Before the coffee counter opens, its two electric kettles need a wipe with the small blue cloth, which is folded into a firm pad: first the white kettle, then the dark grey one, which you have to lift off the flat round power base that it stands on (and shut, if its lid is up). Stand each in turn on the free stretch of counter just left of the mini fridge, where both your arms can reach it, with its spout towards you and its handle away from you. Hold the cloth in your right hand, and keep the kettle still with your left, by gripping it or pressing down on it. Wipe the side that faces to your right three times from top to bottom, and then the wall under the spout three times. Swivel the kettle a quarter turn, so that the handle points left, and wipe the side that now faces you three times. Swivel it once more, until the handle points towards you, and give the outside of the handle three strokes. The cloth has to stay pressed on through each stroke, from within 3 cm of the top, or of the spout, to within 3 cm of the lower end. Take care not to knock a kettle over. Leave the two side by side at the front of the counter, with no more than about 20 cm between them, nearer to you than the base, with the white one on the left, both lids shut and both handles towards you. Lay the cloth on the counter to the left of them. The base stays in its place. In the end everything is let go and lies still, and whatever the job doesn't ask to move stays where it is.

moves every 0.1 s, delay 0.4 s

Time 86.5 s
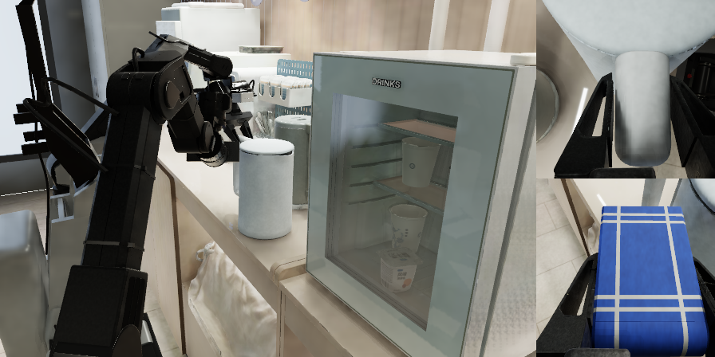C519 R472572484501540592600500499052 L484575517547570445424500435032

R510545498498504500490 L495511498499500505490
R510544497498504500490 L495511498499500505490
R510540497499503500490 L495511498499500505490
R510538497499503500490 L495511498499500505490
R510539497499504500490 L495511498499500505490
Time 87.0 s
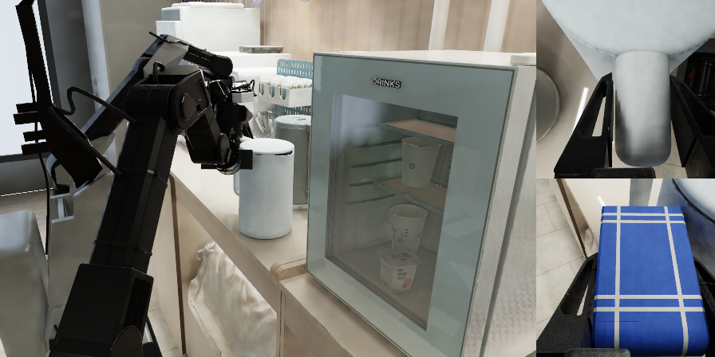C519 R476580486499539592600500501052 L484575517547570446424500435032

R510538498500504499490 L495511498498500505490
R510539498501503499490 L495511498499500505490
R510539497501503500490 L495511498499500505490
R510540496502504500490 L494511498498501505490
R510540496503504500490 L494511498498501505490
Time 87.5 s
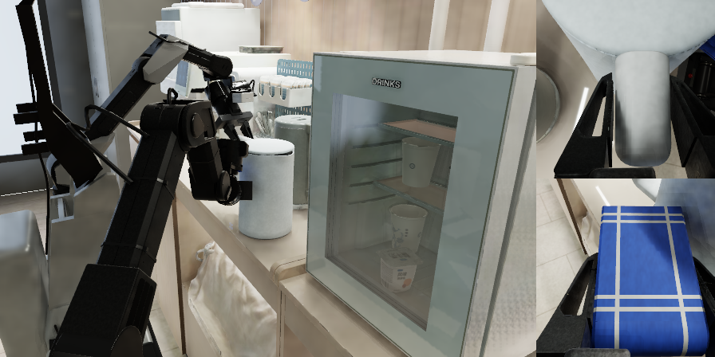C519 R476597486499540592600500501052 L484575517547570446424500435032

R510541496504504500490 L494511498498500505490
R510542496504504500490 L494511497499500505490
R511531496502504500490 L494511497499500505490
R510521497501503500490 L494511497498500506490
R496496499502502500490 L495511497498501506490
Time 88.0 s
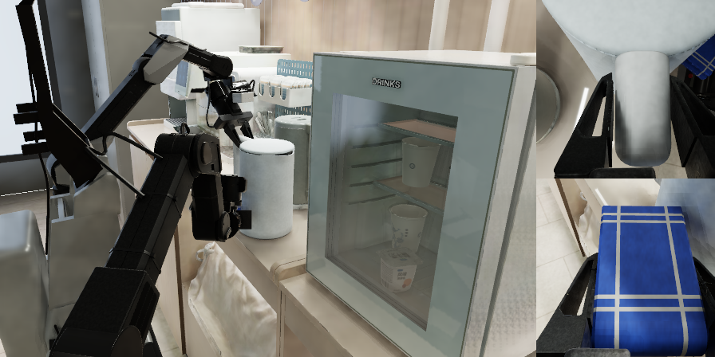C519 R476614486499535593600499501052 L485575517547570446424500435032

R484486498501503500490 L494511497499501505490
R484462498497502500490 L494511497499500505490
R486440499495499500490 L494511497498500505490
R496419501497500500490 L495511497498500505490
R502413501498501500490 L495511497498501505490
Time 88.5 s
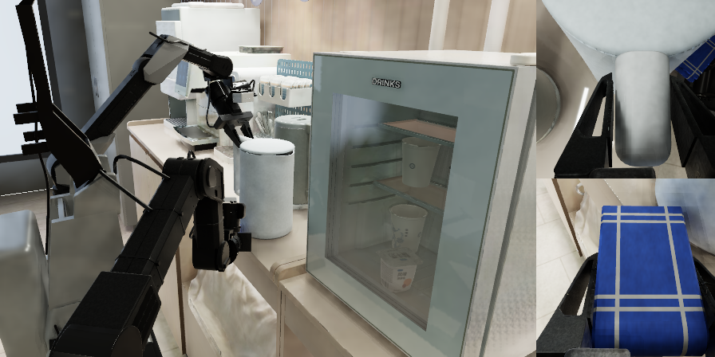C519 R476625485502534594600500498052 L485575517547570446424500435032

R504419500 L495511497498501505490
R505421501 L495511497499500505490
R507442502 L495511497499500505490
R508460503 L495511497499501505490
R520484504 L495511497498501505490
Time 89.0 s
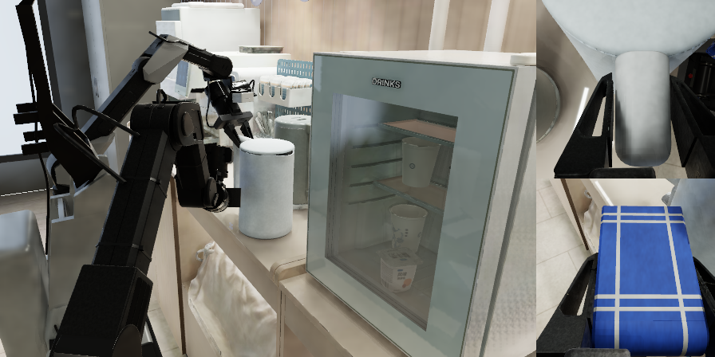C519 R470595484501542591600500498052 L484575517547570446424500435032

R531497504 L495511497498500505490
R526508502 L495511497498500505490
R513513500 L495511497499500505490
R510526499499503500490 L495511497499501505490
R510536499500503499490 L495511497499501505490
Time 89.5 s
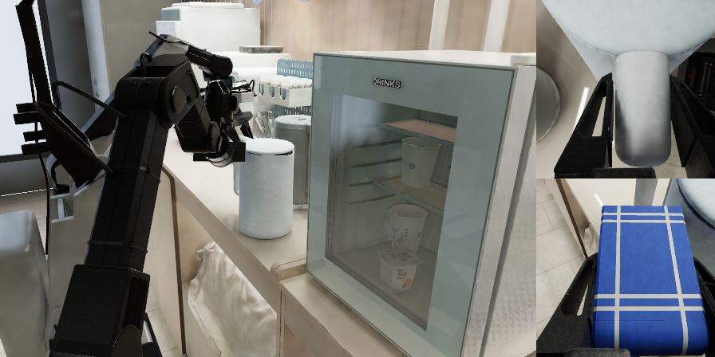C519 R475573485502540591600500498052 L484575517547570446424500435032

R510542498499504499490 L495511497498501505490
R510543497498504500490 L494511497498500505490
R510540497499503500490 L494511497498500505490
R510538497500503500490 L494511497498500505490
R510538497500503500490 L494511497498501505490
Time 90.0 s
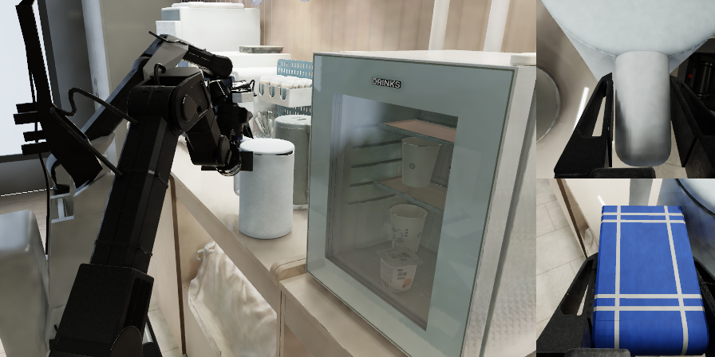C519 R476580486499539592600500501052 L484575517547570446424500435032

R510537497499503500490 L494511497499501505490
R510537498500504500490 L494511497499501506490
R510537498502504499490 L494511497498501506490
R510539497503504499490 L494511497498500505490
R511541495503504500490 L494511497498500505490
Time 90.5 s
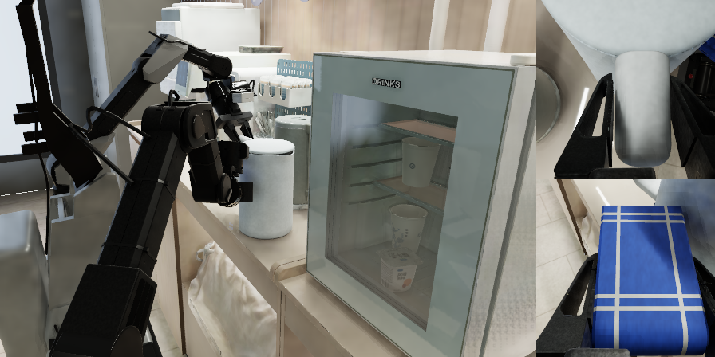C519 R476598486499540592600500501052 L485575517547570446425500434032

R511541495503504500490 L494511497498500505490
R511540496503504500490 L494511497499501505490
R510530497502504500490 L494511497499501505490
R510520497502503500490 L494511497498501506490
R509505500502503500490 L494511497498501506490
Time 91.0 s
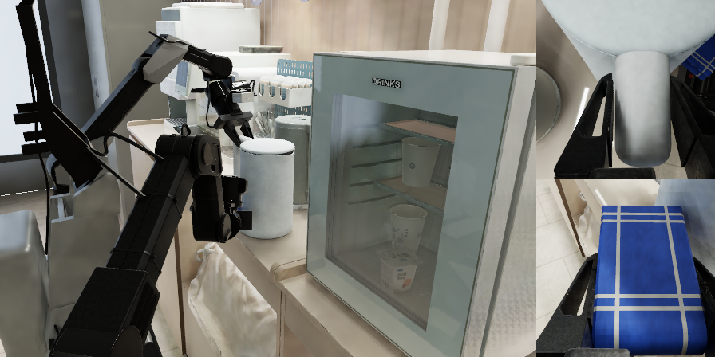C519 R476614486499535594600499501052 L485575518547570446425500434032

R510501500502503500490 L494511496498500505490
R510500499501503500490 L494511496499500505490
R510500499501503500490 L494511496499501505490
R510500499500503500490 L494511496498501506490
R510501499500503500490 L494511496498501506490
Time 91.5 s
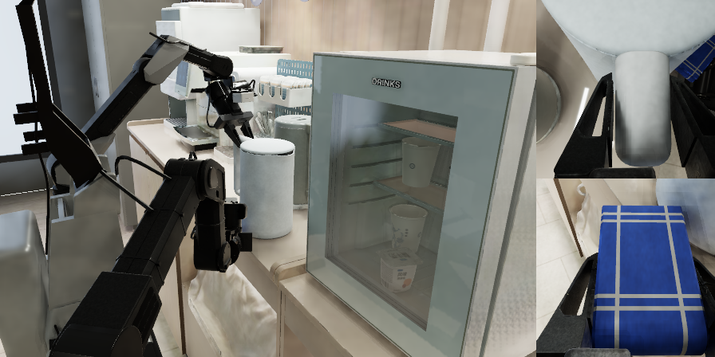C519 R476625485499533594600499501052 L485575518547570446424500435032

R510500499501503500490 L494511496499501505490
R510500499501503500490 L494511496499500505490
R510501499500503500490 L494511496498500505490
R510500499500503500490 L494511496498501506490
R510500499501503500490 L495511496498501506490
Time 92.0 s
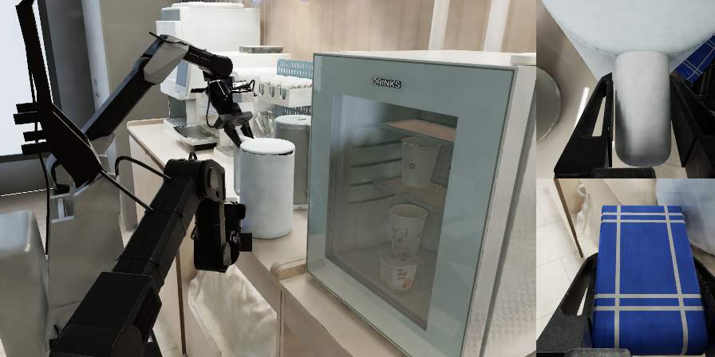C519 R476625485499533594600499501052 L485575518547570446424500435032

R510500499501503500490 L494511496498501505490
R510500499500503500490 L494511496498501505490
R510500499500503500490 L494511496498501505490
R497493498500503500490 L494511496498500505490
R483485498500503500490 L494511496498500506490
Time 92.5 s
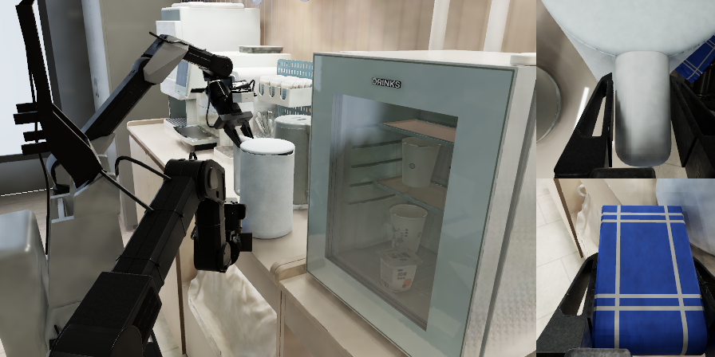C519 R476625485499533594600499501052 L485575518547570446424500434032

R483461497497502500490 L494511496499501506490
R486441497494500500490 L495511496499501505490
R496420499496500500490 L494511496498501505490
R501412501498501500490 L494511496498501505490
R504417501 L494511496498501505490
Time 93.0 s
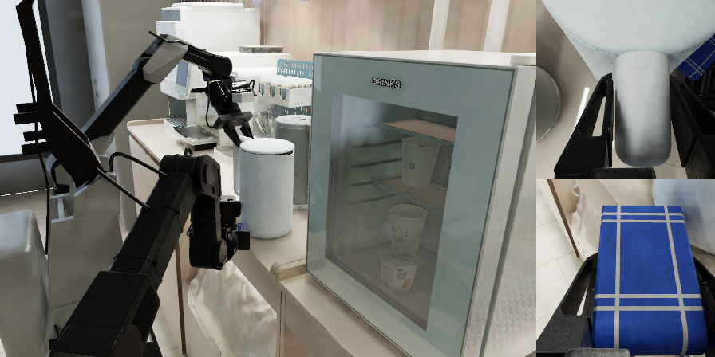C519 R474622484503535593600499497052 L484575518547570446425500434032

R505422501 L494511496498500506490
R507442502 L494511496498500506490
R508461503 L495511496498501505490
R521484504 L494511496499501505490
R532497505 L494511496498500506490
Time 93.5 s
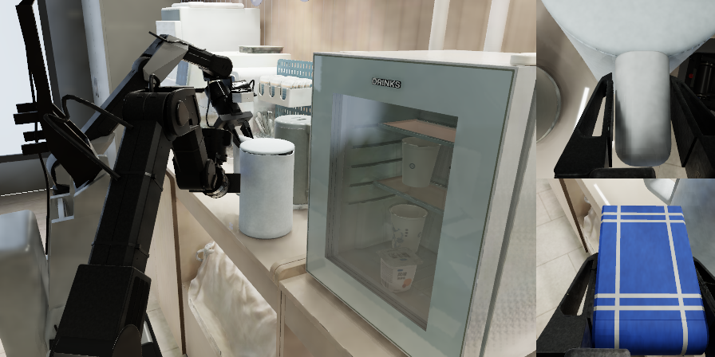C519 R471587484502542591600500498052 L484575518547570446424500435032

R528507503 L494511496498500506490
R513513500 L495511496499501505490
R509526499 L494511496499501505490
R510537499 L494511496498501505490
R511545497498503500490 L494511496498501505490
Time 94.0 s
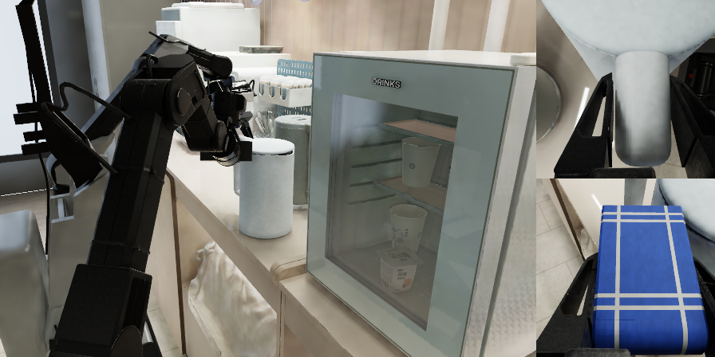C519 R477573486501540591600500499052 L485575518547570446425500434032

R511542497499503500490 L494511496498501505490
R511538497500503500490 L494511496498501505490
R510536498500503500490 L494511496498501506490
R510537497499504500490 L494511496498501506490
R510538497499504499490 L494511496498501505490
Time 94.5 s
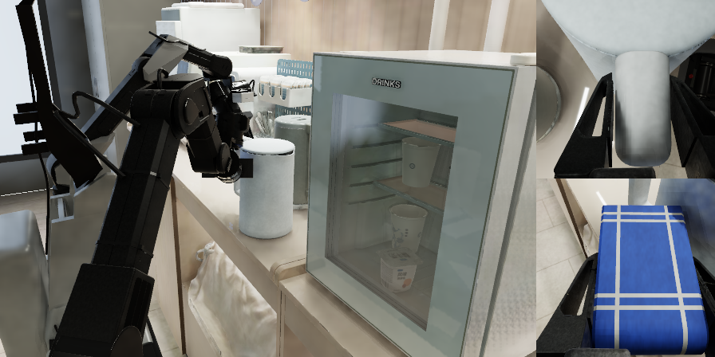C519 R477584486499540592600500501052 L485575518547570446425500434032

R510538497500504499490 L494511496498500505490
R510538497501503500490 L494511496498500506490
R510539497502503500490 L494511496498501505490
R511539497504504500490 L494511496499501505490
R511539496504504500490 L494511496498501506490
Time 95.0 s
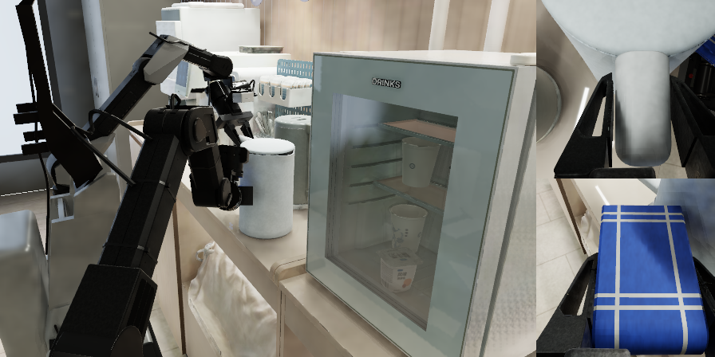C519 R476600486499540592600500501052 L485575518547570446424500434032

R511540495504504500490 L494511496498501506490
R511530496502504500490 L494511496498501505490
R511520497501504500490 L494511496498500505490
R496500497501503500490 L494511496498500506490
R481487498502503500490 L494511496498501506490
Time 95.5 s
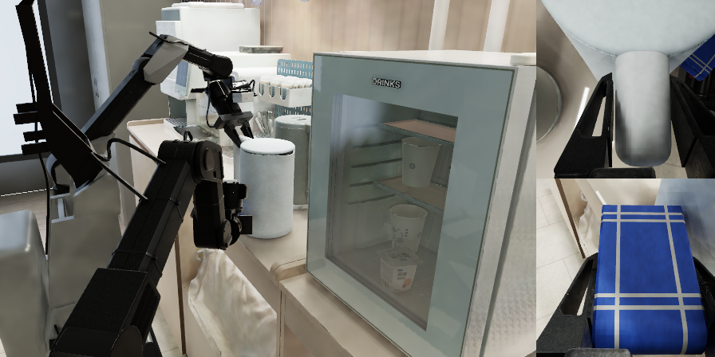C519 R476617486499534594600499502052 L485575518547570446424500434032

R483487499 L494511495499501505490
R489490501 L494511496498500505490
R500496500 L494511496498500506490
R504497499 L494511496498501506490
R503497500 L494511496498501505490
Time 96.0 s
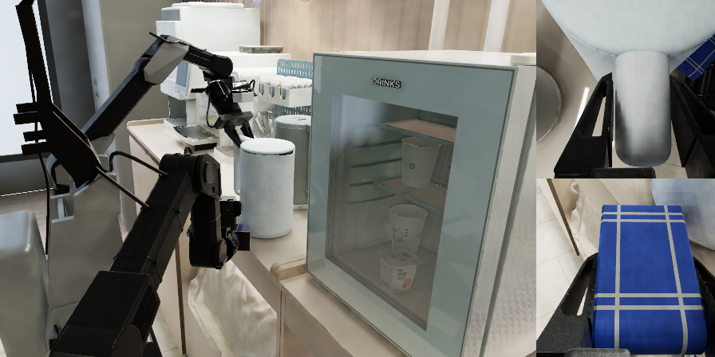C519 R474623484503535594600500497052 L485575518547570446424500435032

R503496500 L494511496498501505490
R503496500 L494511496498501506490
R503496501 L494511496498501506490
R503496501 L494511496498500505490
R503496500 L494511496499500505490
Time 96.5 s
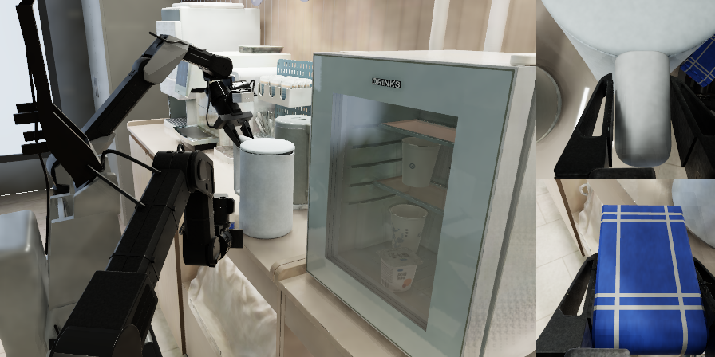C519 R471622484502534594600500499052 L485575518547570446424500434032

R503497500 L494511496499500505490
R503496500 L495511496498501506490
R503496500 L495511496498501506490
R503496501 L495511496498501505490
R503496501 L494511496499500505490
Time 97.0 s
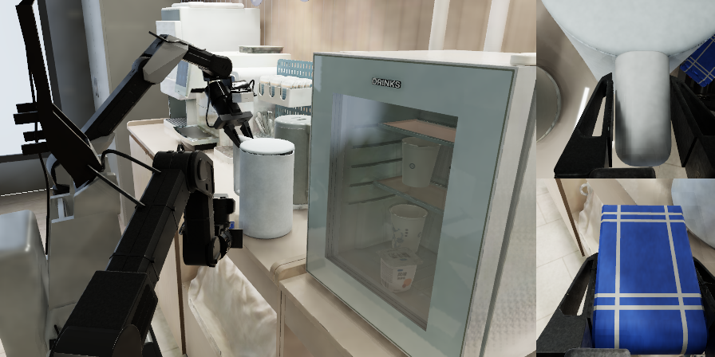C519 R471622484502534594600500499052 L484575518547570446425500434032

R503496500 L494511496498500505490
R503497500 L495511496498501505490
R503496501 L495510496498501505490
R503496501 L495511496498501505490
R503496500 L495511496498500505490
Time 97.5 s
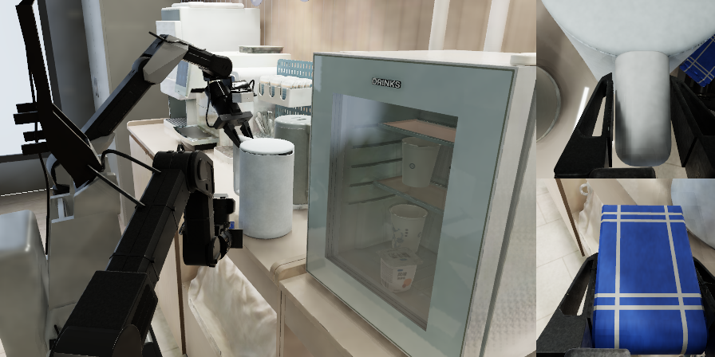C519 R471622484502534594600500499052 L484575518547570446425500434032

R503497500 L495511496498500505490
R503496500 L495511496498501505490
R503496501 L495511496498501505490
R503496501 L495511496498501505490
R503496500 L495511496498500505490
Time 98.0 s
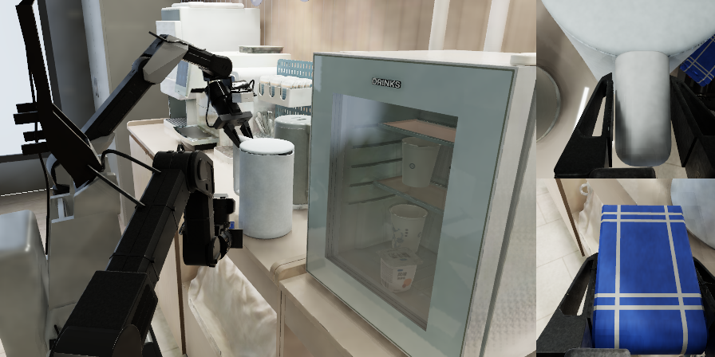C519 R471622484502534594600500499052 L484575518547570446424500434032

R504495494499501500490 L498504497499500502490
R506493489497501499490 L502497499500501499490
R509488478493502499490 L501496498500499499490
R510487469488503500490 L499495497500496499490
R502478469488502500490 L497495495500492499490
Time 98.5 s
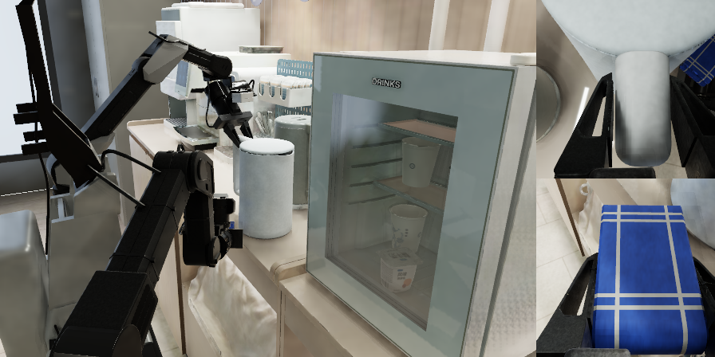C519 R471622484502535594600500498052 L484575518547570446424500434032

R494470473491501500490 L494496495500490499490
R482461485497500500490 L492496494500488499490
R473457494501499500490 L491496493500487499490
R467455501505498500490 L490495491500486499490
R469454504508499501490 L490496490500485499490
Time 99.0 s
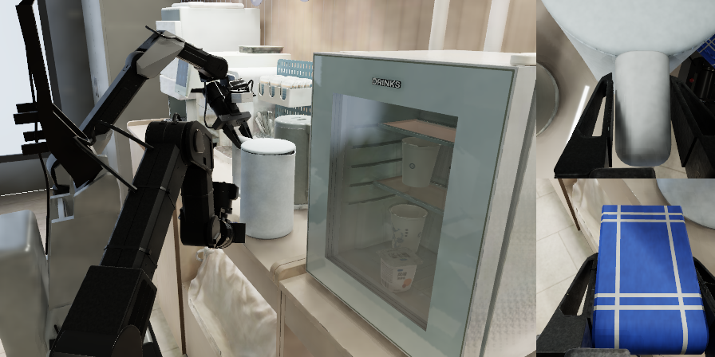C519 R474615473504548588600499496052 L484575516551570449430500429032

R474455509510500501490 L491495488500484498490
R477455513512500500490 L491495487500483498490
R482456517514501499490 L491495485501482498490
R485456519515502499490 L492495484501481498490
R489464515513502500490 L494495483500480498490
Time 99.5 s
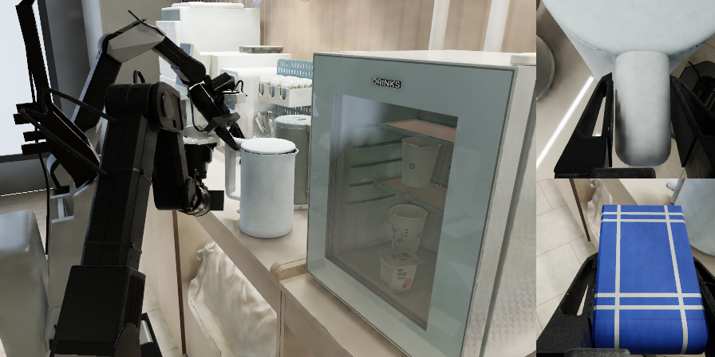C519 R461594472503543590600499497052 L481575514563570465451500413032

R492473511511502500490 L496494483500480498490
R497485505506502500490 L498494482501481498490
R499492502503501500490 L499494482501481498490
R500496501 L501494481500481497490
R501497501 L502494482500481497490
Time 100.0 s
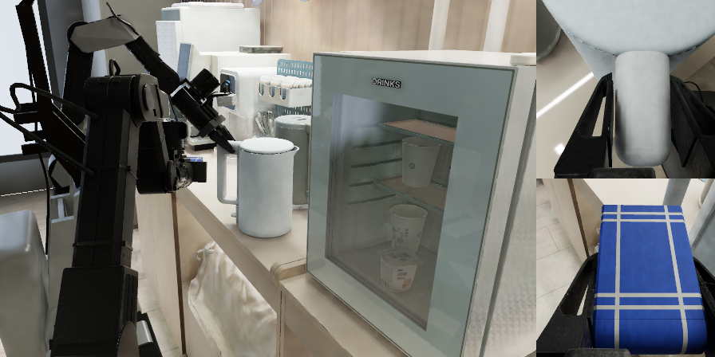C519 R454578478506525597600499495052 L478575507571570490486500401032

R500497501 L504494482500481497490
R500498500 L506494481500481498490
R501498500 L506494483500486498490
L507494487500491498490
R500498500 L505498492500497499490
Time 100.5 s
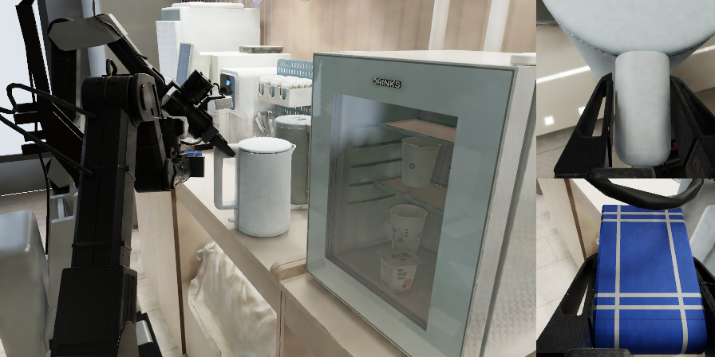C519 R453575479507522597600499494052 L477575500569570518525500403032

L503501495500501500490
L495511496499501505490
L488521495499502509490
L489519495499502508490
L490517496499502507490
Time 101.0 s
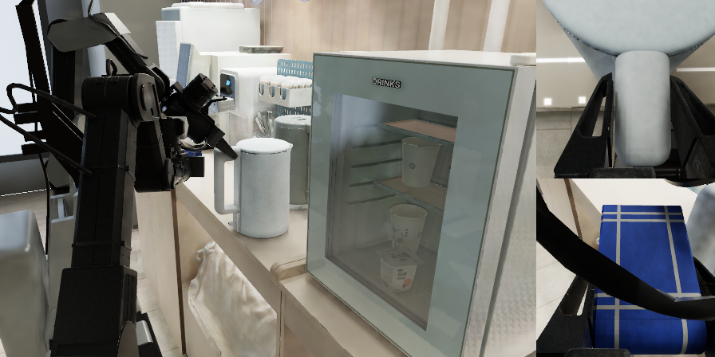C519 R453575479507522597600499494052 L477575495564570532544500410032

L491517496499502507490
L491518496499502508490
L491517496499502508490
L491517496499502507490
L491517496499502507490
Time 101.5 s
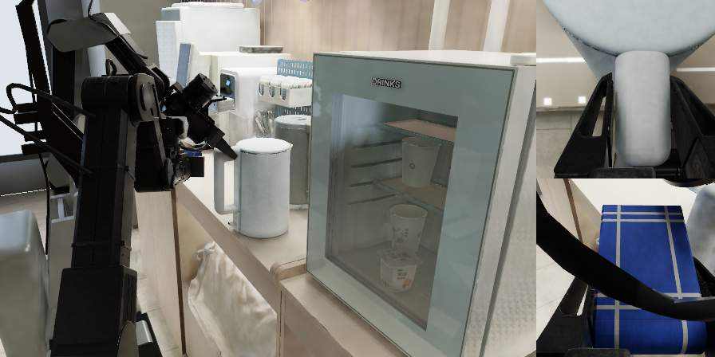C519 R453575479507522597600499493052 L477575495564570532545500410032

L491517496499502507490
R520501506500496500490 L491517496499502508490
R539502513500492500490 L491517496499502508490
R539508510500497500490 L491517496499502507490
R522516503 L491517496499502507490
R509531500497503500490 L490517495499502508490
R507541499496502500490 L490517495499502508490
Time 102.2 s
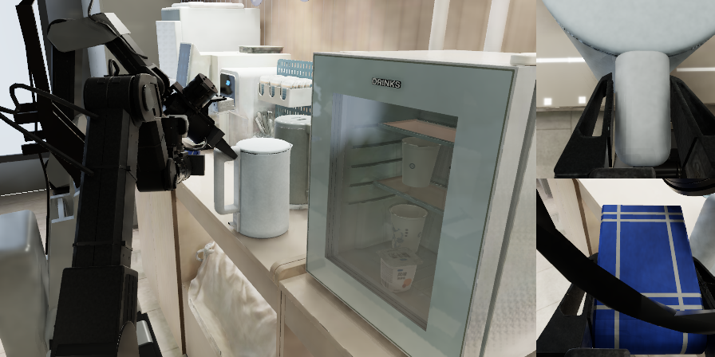C519 R454574481500521598600500500052 L477575495564570532544500410032

R507548497495502500490 L490517495499502507490
R507548497495502500490 L490517495499502507490
R508546497495502500490 L490517496499502508490
R508546497495502499490 L490517496499502508490
R508546497495502499490 L490517495499502508490
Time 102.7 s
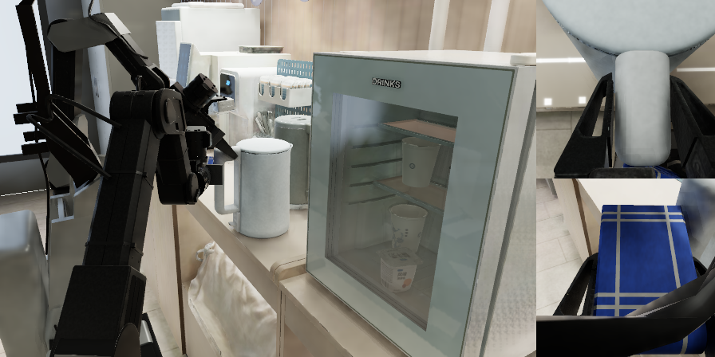C519 R460582483497520598600500503052 L477575495564570532544500410032

R509546497495503500490 L490517496499502508490
R509535498496503500490 L490517496499502508490
R509524498497503499490 L490517495499502508490
R496503498 L490517496499502508490
R483492496 L490517496499502508490
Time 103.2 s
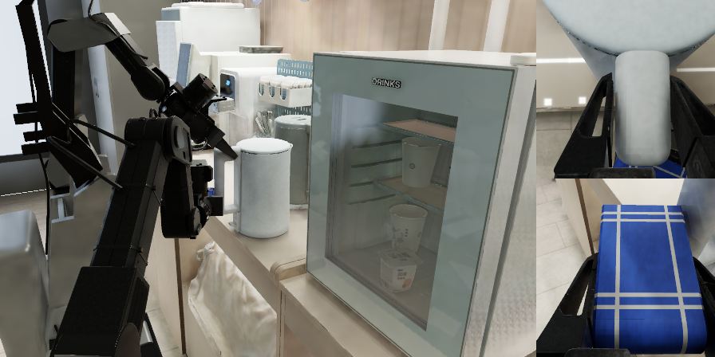C519 R460602483496525597600500504052 L477575495564570532544500410032

R482469495501500500490 L490517496499502507490
R485448496503498500490 L490517496499502507490
R495434498504500500490 L490517496499502508490
R501431499504500500490 L491517496499502508490
R504448500 L491517496499502508490
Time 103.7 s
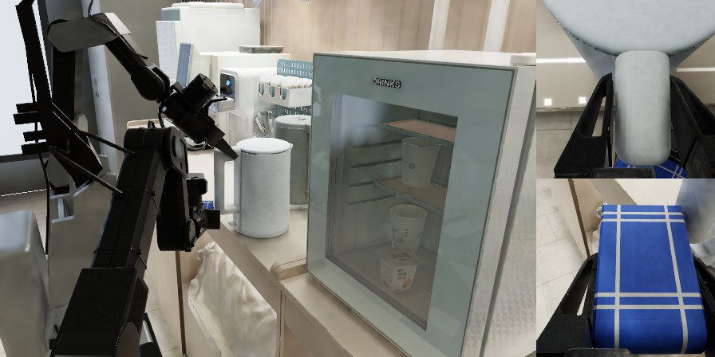C519 R458606481500527596600499500052 L477575495564570532544500410032

R507463502 L490518496499502508490
R520487504 L490517496499502508490
R531501505 L490517496499502508490
R526512503 L490517496499502508490
R512519501 L490517496499502508490
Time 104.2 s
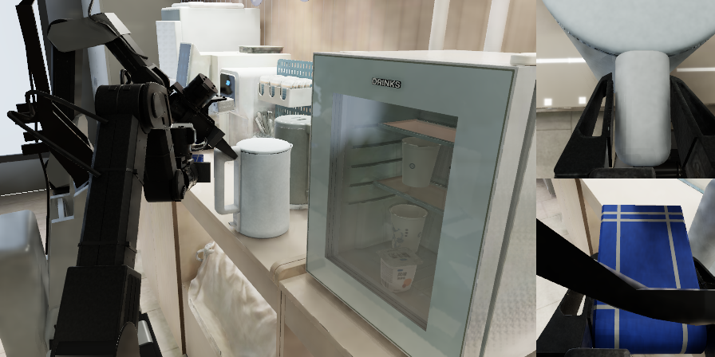C519 R455577481499520598600499501052 L477575495564570532544500410032

R507531500497502500490 L490517496499502507490
R508540499497502500490 L490517496499502507490
R508547497495503500490 L490517496499502508490
R509548497494503500490 L490517496499501508490
R509545498495503499490 L490517495499501508490
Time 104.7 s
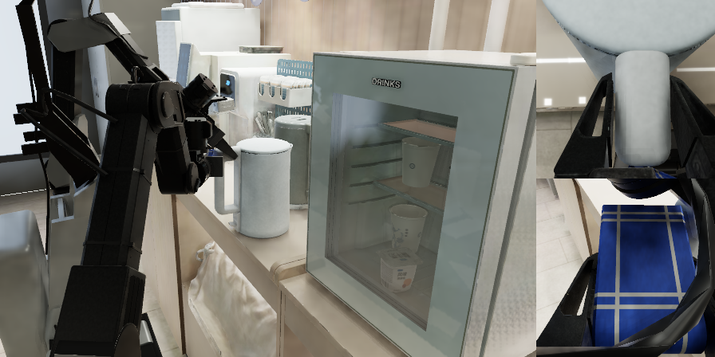C519 R460577483497520598600500503052 L477575495564570532544500410032

R509544498496502499490 L490517496499502508490
R510546497496503500490 L490517496499502508490
R510546497495503500490 L490517496499502507490
R510535497496503499490 L490517496499502508490
R510524498497503499490 L490517496499502508490
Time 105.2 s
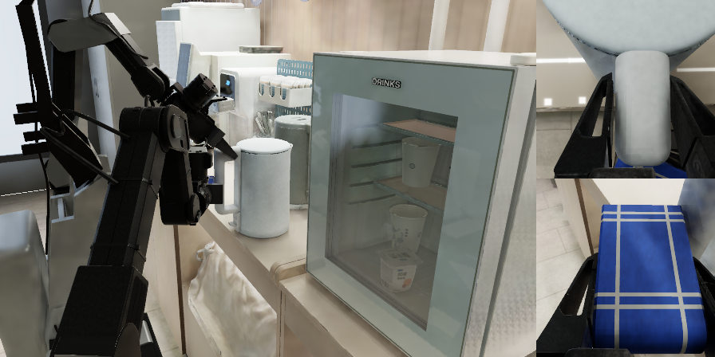C519 R460594483496523597600500504052 L477575495564570532544500410032

R497504497499503500490 L490517496499502508490
R482492495 L490517496499502508490
R481468494501501500490 L490517496499502508490
R485447496503499500490 L490517496499502508490
R496433498504500499490 L490518496499502508490
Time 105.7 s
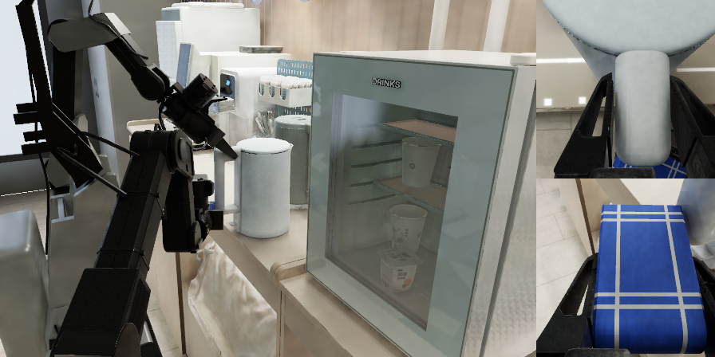C519 R460609482497527596600500503052 L477575495564570532544500410032

R502431499503500499490 L490517496499502508490
R505448500502500500490 L490517496499502507490
R508463502 L490517496499502508490
R520488504 L490517496499502508490
R531502506 L490517496499502508490
